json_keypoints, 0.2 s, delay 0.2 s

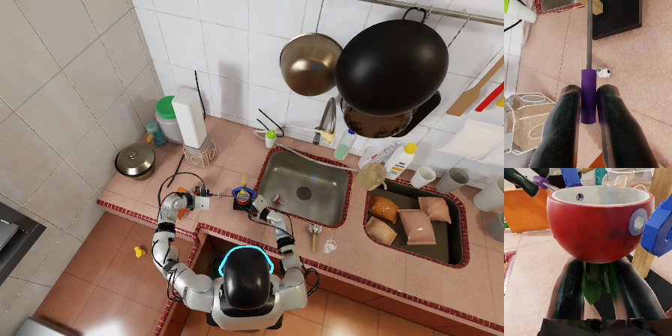R 390 13 76, 57 80 -17, 81 -59 -5, 17. L 402 168 127, 53 -55 -64, -73 7 -68, 12. Camera -105 -2 1131, 54 -2 -84, -1 -100 2
{"right": {"points": [321.2, -83.6, 96.4, 374.8, 23.5, 76.5, 404.5, 2.0, 74.6]}, "left": {"points": [338.2, 234.6, 203.2, 390.6, 169.3, 115.7, 414.1, 167.0, 137.4]}}

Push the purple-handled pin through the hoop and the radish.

{"right": {"points": [321.2, -83.3, 96.4, 381.5, 18.9, 76.1, 397.7, 7.2, 75.1]}, "left": {"points": [338.3, 233.2, 204.4, 395.1, 167.3, 121.1, 409.7, 165.8, 134.6]}}
